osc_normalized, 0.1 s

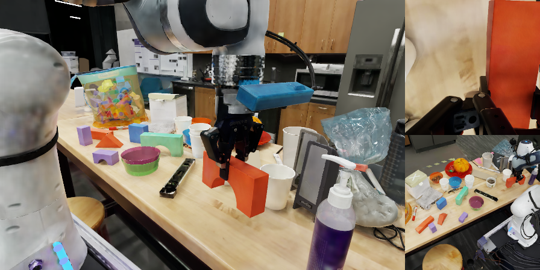R 267 -231 131, -3 0 -100, -94 34 2, 35. Camera -92 -425 345, 76 56 -32, 59 -81 -1

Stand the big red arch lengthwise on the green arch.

[0.037, 0.077, 0.032, -0.004, -0.003, 0.044, 1.00]
